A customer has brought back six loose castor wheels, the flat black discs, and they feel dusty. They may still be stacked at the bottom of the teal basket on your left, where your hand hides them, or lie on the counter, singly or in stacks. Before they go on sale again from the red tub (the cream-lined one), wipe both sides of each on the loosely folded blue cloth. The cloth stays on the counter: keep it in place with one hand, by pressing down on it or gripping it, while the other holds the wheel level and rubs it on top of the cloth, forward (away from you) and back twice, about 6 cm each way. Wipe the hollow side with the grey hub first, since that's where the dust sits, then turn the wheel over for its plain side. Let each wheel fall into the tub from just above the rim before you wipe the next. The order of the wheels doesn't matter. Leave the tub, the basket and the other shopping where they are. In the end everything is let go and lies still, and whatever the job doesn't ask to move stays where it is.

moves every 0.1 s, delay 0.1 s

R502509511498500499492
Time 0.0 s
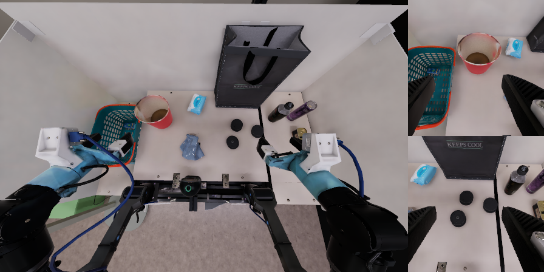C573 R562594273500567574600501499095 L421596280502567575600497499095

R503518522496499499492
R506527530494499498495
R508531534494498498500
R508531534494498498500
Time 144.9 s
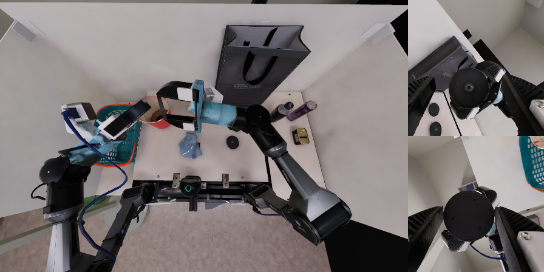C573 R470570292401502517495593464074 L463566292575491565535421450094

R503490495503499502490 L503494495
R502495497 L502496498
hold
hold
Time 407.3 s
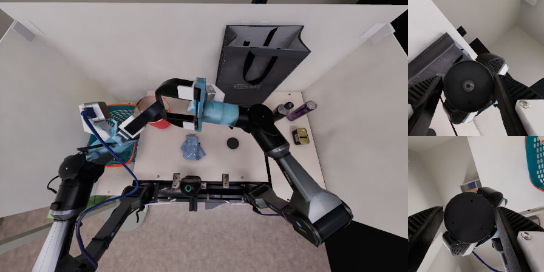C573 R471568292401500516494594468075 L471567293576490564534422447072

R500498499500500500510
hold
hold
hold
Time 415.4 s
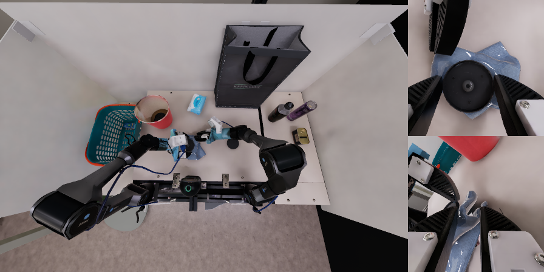C573 R488659298410543506536566565030 L475663283558580514516506402072

R503510498499500497500 L500504461
R503510498499500497500 L502504467
R503511498499500497500 L502505470
R503511498499500497500 L502505473
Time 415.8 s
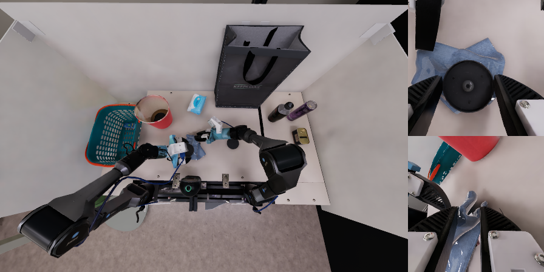C573 R488659298410543506536566565030 L475663275557580516516508402072

R503511498499500496500 L501503489
R503511498499500496500 L501501505
R503510498499500497500 L499499522
R503510498499500497500 L499498535
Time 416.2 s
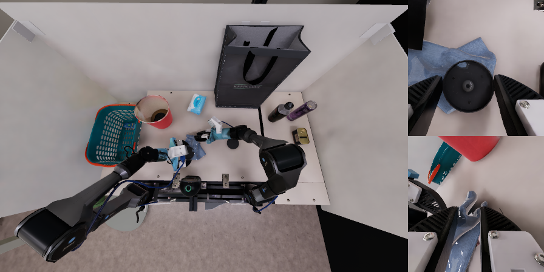C573 R488659298410543506536567565030 L476663274558580513515505401072

R503510498499500497500 L498499530
R503510498499500497500 L497500526
R503510498499500496500 L496501522
R503510498499500496500 L497502506
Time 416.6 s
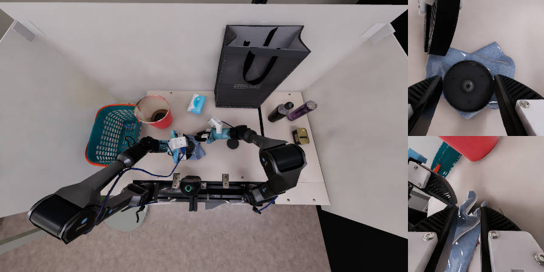C573 R488659298410543506536567565030 L476663283559580513515505401072

R503510498499500497500 L498503490
R502509498499500497500 L498504479
R502509498499500497500 L499504475
R502509498499500497500 L501504474
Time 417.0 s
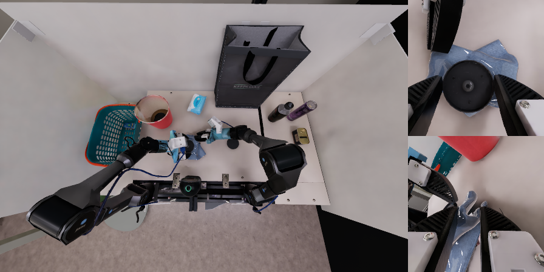C573 R488659298410543506536567565030 L475663281558580516517508402072

R502509498499500497500 L502504475
R502509498499500497500 L502504477
R502509498499500497500 L502504480
R502509498499500497500 L502504482
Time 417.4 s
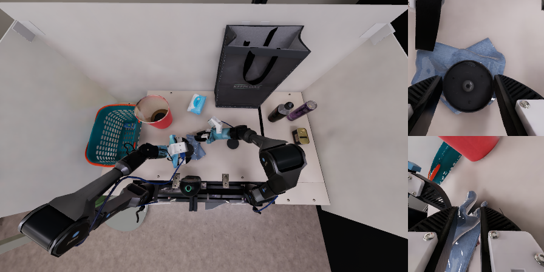C573 R488659298410543506536567565030 L475663276557580516517508402072

R503509498499500497500 L502504483
R502509498499500497500 L502504482
R502509498499500497500 L501504482
R502509498499500497500 L501503485497501499490
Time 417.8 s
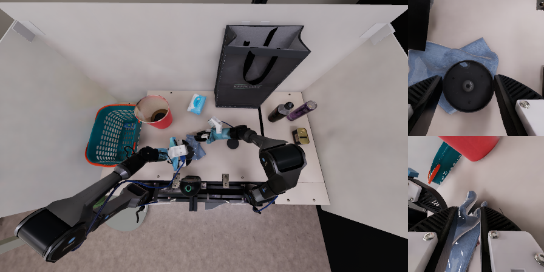C573 R488659298410543506536567565030 L476663273558580517517509402072

R502509498499500497500 L500503488497501499490
R503509498499500497500 L500503491
R502509498499500497500 L501503492
R502509498499500497500 L501503492
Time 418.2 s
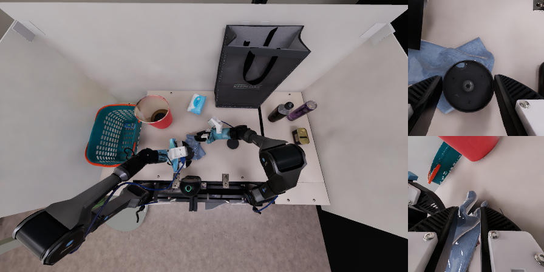C573 R488659298410543506536567565030 L476664272558580516517508402072

R502509498499500497500 L500503492
R502509498499500497500 L500502493
R502509498499500497500 L500502494
R502509498499500497500 L500502495
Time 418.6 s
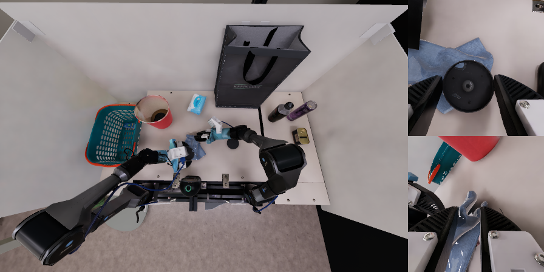C573 R488659298410543506536567565030 L476664271558580516518507402072

R502509498499500497500 L500502495
R502509498499500497500 L500502496
R503509498499500497500 L500502496
R502509498499500497500 L500501497
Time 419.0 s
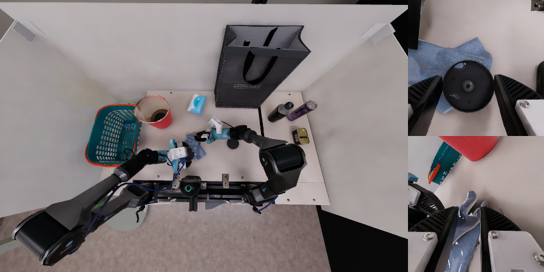C573 R488659298410543506536567565030 L476664271559580516517507402072

R502509498499500497500 L500501497
R503509498499500497500 L500501498
R503509498499500497500 L500501498
R502509498499500497500
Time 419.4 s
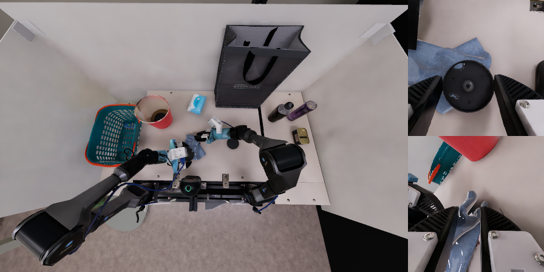C573 R488659298410543506536567565030 L476664271559580515517507402072

R502509498499500497500
R503509498499500497500
R502509498499500497500 L497494499
R502509498499500497500 L495486499
R497503499499500497500 L495478500
R492498501499500497500 L497471506
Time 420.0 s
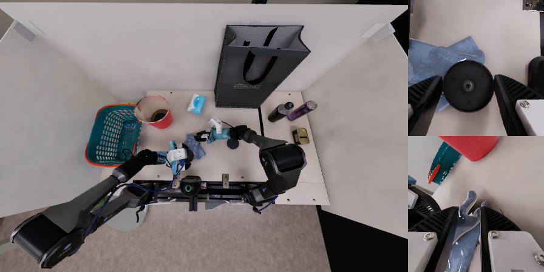C573 R488659298410543506536567565030 L475663266558581509512503401072

R493492502499500497500 L500465513504496499490
R495485502 L501460519506495498490
R498475505 L502461520506495498490
R499466508 L502463519506495498490
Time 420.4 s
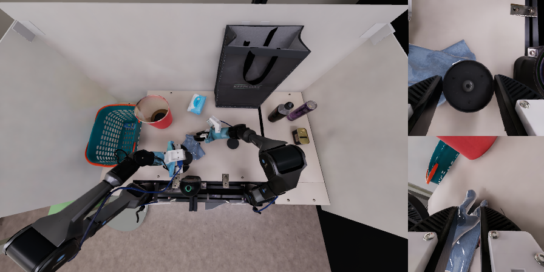C573 R487659297412548505540567563030 L474655265557582507512501401072

R504464507504499500540 L499464531505490498490
R508462505506499500540 L496463544504486499490
R505464504506500503540 L497469541504487498490
R506468503506499503524 L495472545504484498490
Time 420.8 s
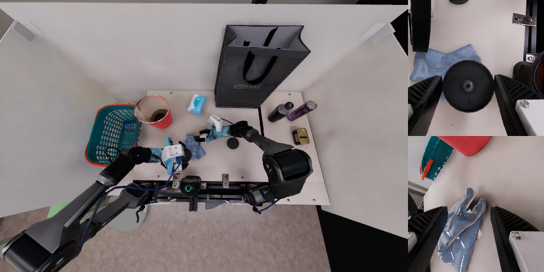C573 R491656298416554505544563564074 L473648270555583510518499402072

R508472501506499502512 L492473548503482498490
R511474499506498500500 L490470553503481498490
R513476497507498499500 L488467555503480498490
R514478497507498499500 L486466554504479497490
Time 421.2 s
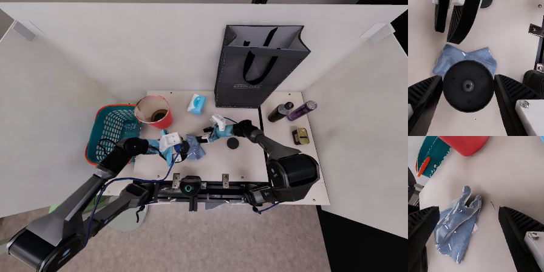C573 R496655299419558507546557568085 L470643280552584515533497406072

R514479496507499499500 L484465553504479497490
R515480497507499498500 L481463551505479497490
R515481497507498498500 L479461549505478498490
R515482498507498498500 L478461547505479498490
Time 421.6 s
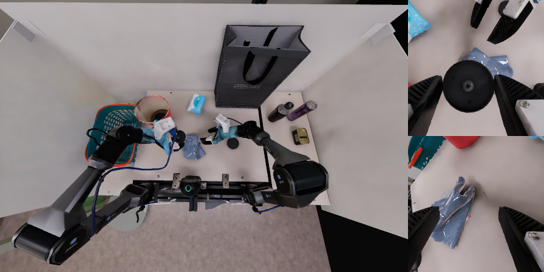C573 R503655297423563510550550571085 L465636292548585523551495414072

R514482498507498498500 L475464547505479499490
R514482498507498497500 L471468548506480500490
R513482498507498497500 L469470548506480500490
R509482498505498499500 L475474540506484500490
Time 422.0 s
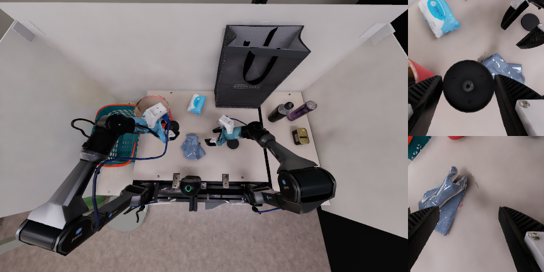C573 R509656297428569512553542574085 L457631302541586530566495425072

R508482498504499500500 L474478540506484500490
R510483498505499499500 L470481541506484500490
R512483498505500498500 L465482545506482501490
R508482498505500499500 L471482539507485501490
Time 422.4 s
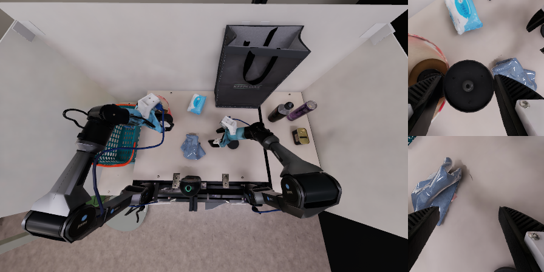C573 R514657296433573514554536576085 L449630310534588533576495435072

R509483498505500499500 L470481538507484501490
R512483498505500498500 L466480539507482501490
R514484499505500497500 L463480540507481501490
R518484498506500495500 L461478539507480502490
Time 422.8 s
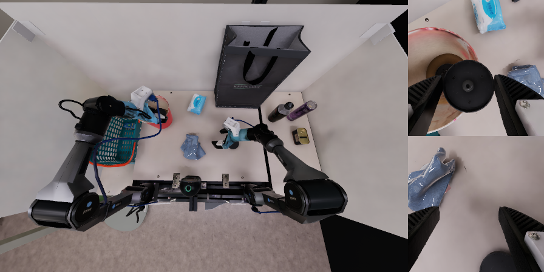C573 R520657295438577516556529577085 L440630318525590536585497448072

R522485498507500494500 L461477537507481502490
R526486497507500493500 L472484529508486501490
R527486497507500492500 L483493522508491500490
R527486496507500492500 L492494518509495500490
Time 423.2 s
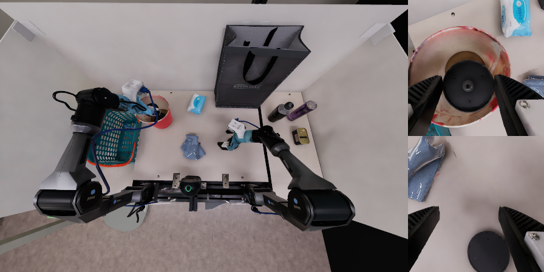C573 R529658294447582521559518579085 L431630323517591537592499460072

R526486495507501492500 L495493518509496500490
R525486494507501493500 L495488518510497499524
R523485495507501493500 L496484519510497499524
R513485497505501496500 L496483518510497499517
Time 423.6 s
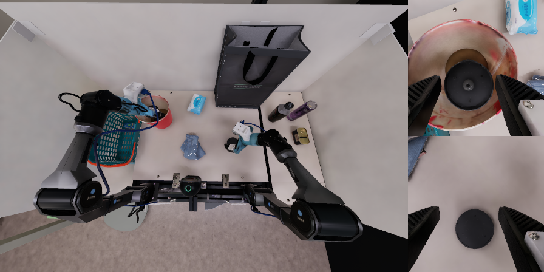C573 R539657292457587525560506580085 L431633323517591537592499461092

R510485497504501497500 L497482518510497499500
R509485497504502498500 L497482517510498499500
R506485497503502499500 L496482517509497499500
R501486499503502501500 L497480514508498499500
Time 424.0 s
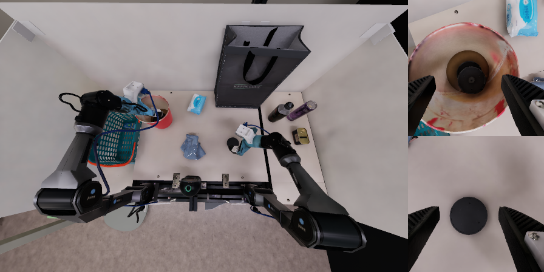C573 R543657291462588528559500580085 L431632325516590540592500462093

R497486500502501502500 L499479510506499499500
R496486501502501503500 L499482506504499500500
R495485501502501503500 L500484503
R495485501502501503500 L500487500
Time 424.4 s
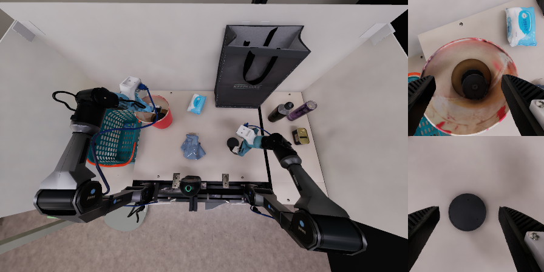C573 R544657290463588529560499580085 L431627328517588545593502463093

R495487501501501503500 L499488499
R496491501 L498489499
R497494501 L498492499
R498497500 L498495499
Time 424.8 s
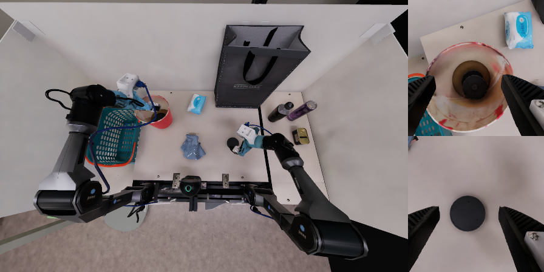C573 R543654291462588530560499580085 L431624328517588545593501463093

R498498500 L498498499
L498498499
L498498500
L499498500
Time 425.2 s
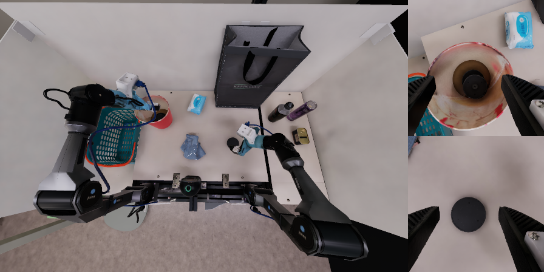C573 R543654291461587530561500580085 L430624328516588545593502463093

hold
hold
hold
R499513499 L507499496499500498500
R498526498 L515497492498500497500
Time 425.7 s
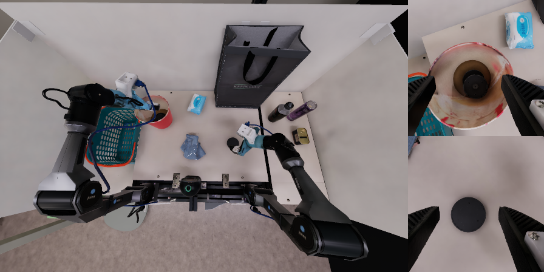C573 R543654291461587530561500579085 L430624328516588545593502463093

R498534496 L526496487496500495500
R500538496 L535494482496501494500
R500530497 L539495479495501493500
R501524499 L541496477495500492500
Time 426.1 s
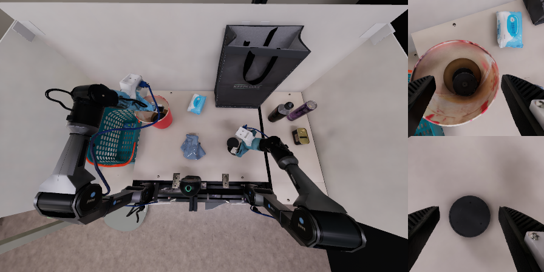C573 R542663290460587530561500579085 L439622323520589541593496464093

R501516499 L532499481495500494500
R501513498 L533502479495500493500
R501512496 L535505476494499493500
R501511495 L532505478494499494500
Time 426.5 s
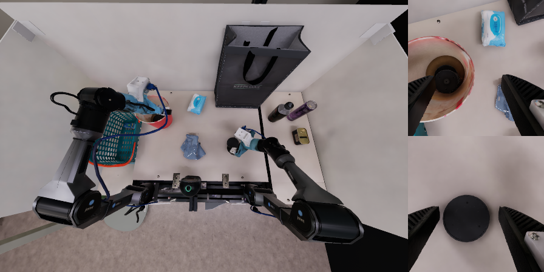C573 R542665291461586532562499579085 L449621317525589537593489465093

R501510495 L533507476493499494500
R501509496 L534510474492499494500
R501508496 L529510477492499495500
R501508496 L528515476491499495500
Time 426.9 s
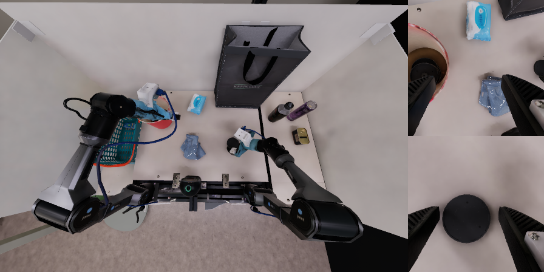C573 R542666291461586532562499579085 L459623309529590531593481467093

R501508496 L528520475490498494500
R501506496 L522518480492499495500
R500504497 L520522483491498496500
L520527484491498496500
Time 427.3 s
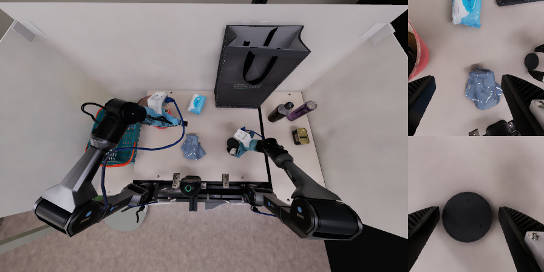C573 R543668290461587530561500579085 L466628303532592523593475471093

L517523488493498497500
R500500500500501500470 L516530488491498497500
R500500500500501500470 L516536489490497498500
R500500500500501500482 L513530491492498498500
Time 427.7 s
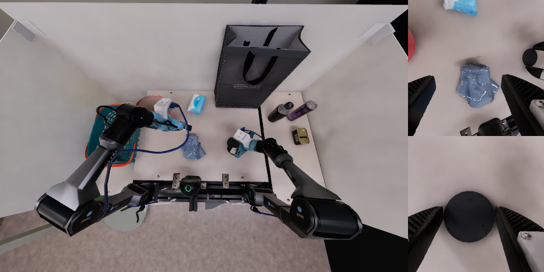C573 R542668290461587530561500579074 L470636298533593516593471476093

R500499500500501500483 L513533491491498499500
R500499500500500500483 L514537491491498499500
R500500500500500500483 L512529493493498499500
R500495500 L512532494493498499500
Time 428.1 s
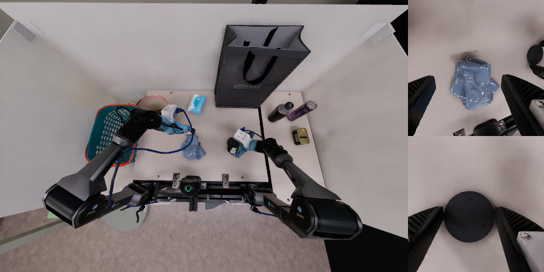C573 R542668290461587530561500579074 L473646295532594508593469481093

R500490500 L513535495494498499500
R501478501 L516540497495499499500
R500466501 L517542498497500499500
R500456502 L515535500
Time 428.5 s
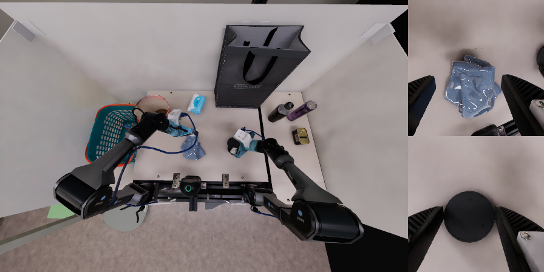C573 R543664289462587530562500578074 L476656295532595504594469485093

R500452501 L513529500
R500461500 L510520500
R489467494500497500490 L507516499
R478471490500495499490 L506514498
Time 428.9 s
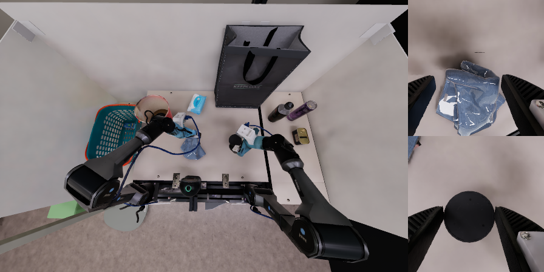C573 R542652290461587530562500579074 L479663296533594505594468485093

R480478491500496499490 L505511497
R476483490500495499490 L504509497
R471487488500494499490 L503507497
R466488488501493499490 L503507497
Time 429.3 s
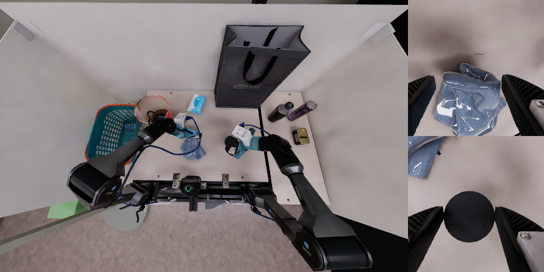C573 R532648285460588525556502583074 L480664296533594505594468485093

R464490487502494499490 L503506496499501500460
R463492488503494499490 L503506496499501500460
R463493489503494499490 L502506496499501500465
R472493494503496499490 L502506496499501500477
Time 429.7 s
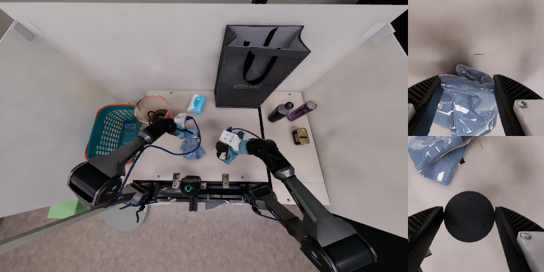C573 R519647278459589520548503587074 L480665296533594505593468485069

R472495494503496500490 L501505497499501500477
R468498493503495500490 L501505497499501500477
R463500490503494500490 L501505497
R471499494503495500490 L500504497
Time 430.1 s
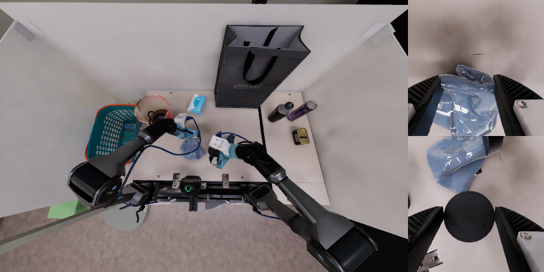C573 R509648273459589517542502591074 L480665296534594505593467484069

R471499495503496500490 L498505499499502500490
R471500495503496500490 L496505501499504500490
R470500495503496501490 L495505502499505501490
R474499496503497501490 L494506503499504501490
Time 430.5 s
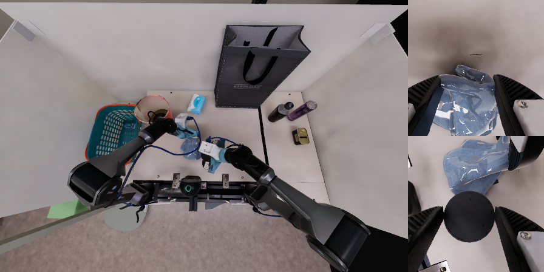C573 R500650269459590515537502593074 L481664296535594504592466481069

R482497501503498501490 L494505503498503501490
R485496502503499501490 L495506502
R486496503503498501490 L496506501
R486497502503498501490 L497506500
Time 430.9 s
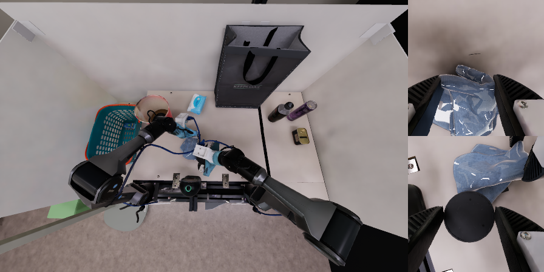C573 R496651267459590514535501594074 L481664296536593503591466479069

R487496503503499501490 L497506500
R488496503503499501490 L497507500
R488496504503499502490 L497507500
R488496504503499502490 L498507500
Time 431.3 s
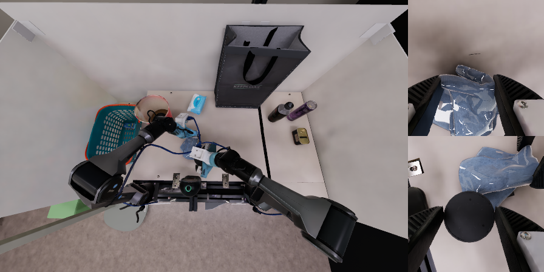C573 R493652265459590513533501594074 L481665296536593503591466479069

R489495504503499502490 L498507499
R491494505503499501490 L498507499
R493494506503500501490 L498507499
R495494507503500501490 L498507499
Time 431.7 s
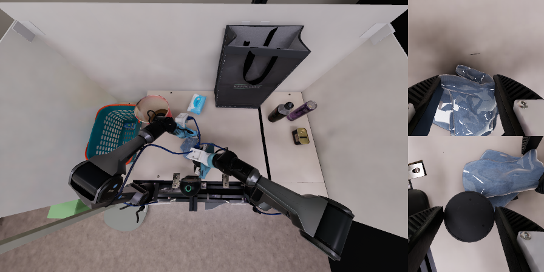C573 R491652264458590513532501595074 L481664296536593503591466479069

R496494507503500501490 L498507499
R496494507503500502490 L498507499
R496494507503500502490 L498507499
R497495506 L498507499
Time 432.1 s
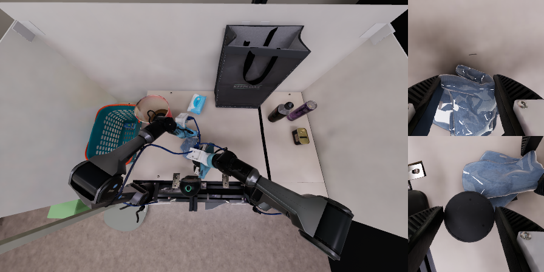C573 R490652265458590514533500595074 L481665296536593503591466479069

R498496504 L498507499
R499497502 L497507499
L497507499
L497507499
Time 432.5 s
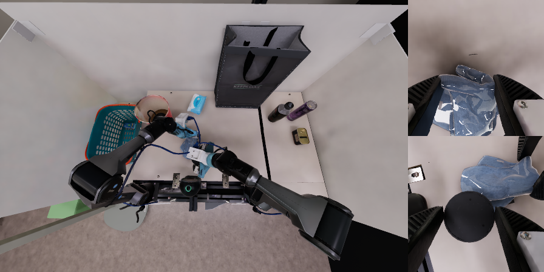C573 R490651266457589515532499595074 L481665296536593503591466479069

L498507499
L498507499
R502507501 L497507499
R503515501499500499490 L497507499
R505520501 L497507499
R506523499 L497507499
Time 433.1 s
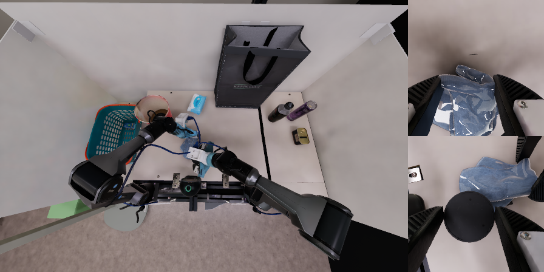C573 R490653267457589516532498595074 L481665296536593503591466479069

R505520498 L497507499
R503516499 L497507499
R503512499 L498507499
R503509499 L497507499
